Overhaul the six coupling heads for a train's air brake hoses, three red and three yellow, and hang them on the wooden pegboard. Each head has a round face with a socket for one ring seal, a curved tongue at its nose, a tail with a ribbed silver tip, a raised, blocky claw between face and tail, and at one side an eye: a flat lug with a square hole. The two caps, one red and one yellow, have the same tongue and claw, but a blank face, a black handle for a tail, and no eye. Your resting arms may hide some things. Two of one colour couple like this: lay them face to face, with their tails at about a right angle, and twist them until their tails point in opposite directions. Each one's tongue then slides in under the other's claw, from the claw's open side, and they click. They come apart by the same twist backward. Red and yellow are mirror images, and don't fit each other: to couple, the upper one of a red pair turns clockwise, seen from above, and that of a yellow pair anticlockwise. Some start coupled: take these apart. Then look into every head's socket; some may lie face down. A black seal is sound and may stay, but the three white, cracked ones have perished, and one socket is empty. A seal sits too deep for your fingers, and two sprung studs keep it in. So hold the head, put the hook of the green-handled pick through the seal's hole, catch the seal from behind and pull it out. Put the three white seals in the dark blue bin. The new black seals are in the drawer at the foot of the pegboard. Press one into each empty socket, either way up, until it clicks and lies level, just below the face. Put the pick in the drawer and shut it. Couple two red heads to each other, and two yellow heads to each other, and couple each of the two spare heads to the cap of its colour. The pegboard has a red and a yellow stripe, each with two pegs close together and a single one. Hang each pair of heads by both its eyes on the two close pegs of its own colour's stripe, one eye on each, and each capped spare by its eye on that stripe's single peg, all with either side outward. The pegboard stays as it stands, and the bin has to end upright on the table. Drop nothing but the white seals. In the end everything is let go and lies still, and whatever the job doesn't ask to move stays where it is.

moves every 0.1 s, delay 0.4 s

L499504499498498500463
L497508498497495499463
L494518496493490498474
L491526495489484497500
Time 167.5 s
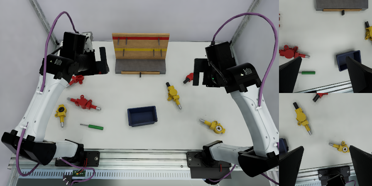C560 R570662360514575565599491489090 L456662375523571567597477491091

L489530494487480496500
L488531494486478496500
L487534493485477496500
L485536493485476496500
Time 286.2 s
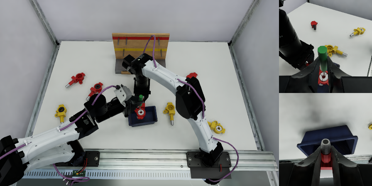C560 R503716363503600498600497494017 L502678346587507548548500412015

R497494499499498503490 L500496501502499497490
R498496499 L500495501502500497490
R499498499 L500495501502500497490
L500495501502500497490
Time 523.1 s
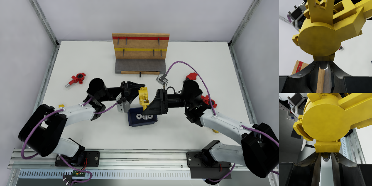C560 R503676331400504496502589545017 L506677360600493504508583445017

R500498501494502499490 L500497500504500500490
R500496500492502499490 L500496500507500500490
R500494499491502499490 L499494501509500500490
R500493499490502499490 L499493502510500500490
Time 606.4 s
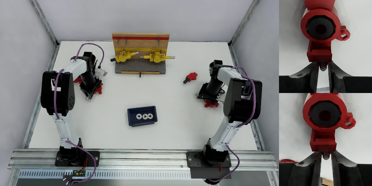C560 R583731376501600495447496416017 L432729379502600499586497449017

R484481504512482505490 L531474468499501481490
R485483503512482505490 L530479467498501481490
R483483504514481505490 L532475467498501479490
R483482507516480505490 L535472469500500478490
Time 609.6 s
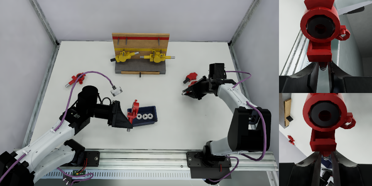C560 R558712375463580547549560437017 L494682319598517491511413452017

R478470512533474498490 L513478511507497491490
R478469511534474498490 L509473506509498490490
R478468511535475498490 L507475504508498491490
R478467511535475498490 L506476503507498492490
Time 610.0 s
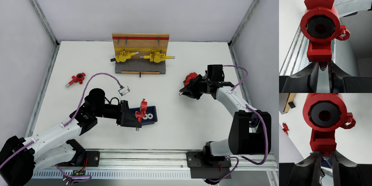C560 R553710375454572552560568458017 L502683322599514492509411456017

R478467510536476498490 L505477503507499492490
R478466510536476498490 L505478503507499493490
R478466509536476498490 L504479502507499493490
R478465510537476498490 L503483502505499494490
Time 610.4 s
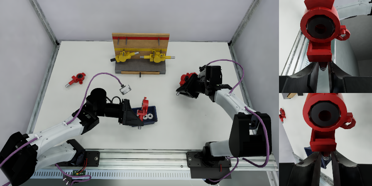C560 R548708375446564555568571485017 L503682323599512494508412454017

R478465509538476498490 L501490501503500496490
R478465508538477498490 L500495501
R478465508538477498490
R478463508539478498490
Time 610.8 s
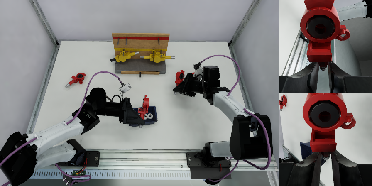C560 R543706376437554556571569512017 L504678323600507495504413450017

R478463507540478498490
R478464506539479498490
R479464505539479498490
R479464505540479498490 L500502500
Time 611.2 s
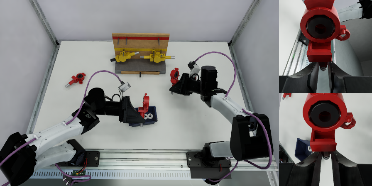C560 R538703376429544555569561539017 L504676323600505495502414449017

R480465504540480499490 L500502499
R479467503540480499490 L500502499
R479469503539481499490 L500502499
R479470503539481498490 L500502499
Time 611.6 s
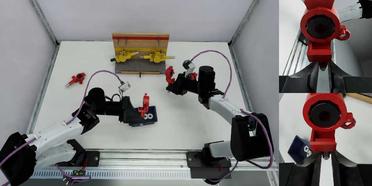C560 R534700376423535553563549560017 L504676323600505495502414449017

R480470503539482498490 L500502499
R481470502539482499490
R481470501539483499490
R481471500539483499490
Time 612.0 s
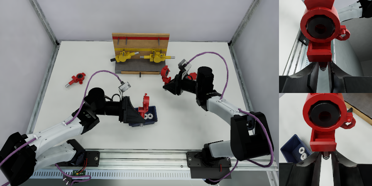C560 R529697376416524549554529579017 L504676323600505495502414449017

R481471499540484499490
R481471499540484500490
R481472499540484500490
R482472499540485500490
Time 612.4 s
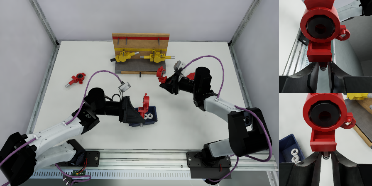C560 R525694377410515542543506590017 L504676323600505495502414449017

R482471498540485501490
R482469498541486501490
R482468498541486502490
R482467498541487502490
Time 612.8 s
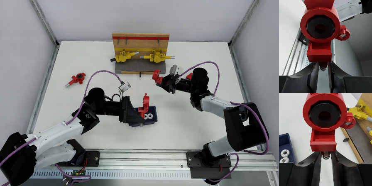C560 R520692377406508533531481593017 L504676323600505495502414449017

R483466499541487503490
R483464499542487504490
R481463498539489504490
R479463496536490504490
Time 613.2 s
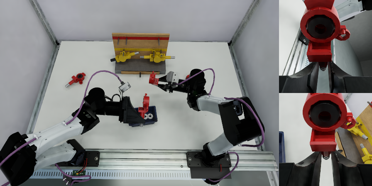C560 R515690376402501522519455587017 L504677323600506495502414449017

R483466496529493504490
R485469497523495504490
R488474498517497504490
R487476498514498503490
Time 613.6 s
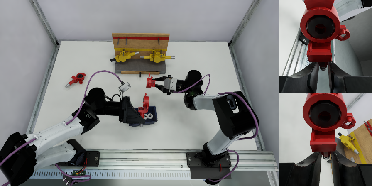C560 R510688375401497512511435575017 L504677323600506495502414449017

R488476499513499503490
R490476502512500504490
R491476503511501504490
R491475503510501504490
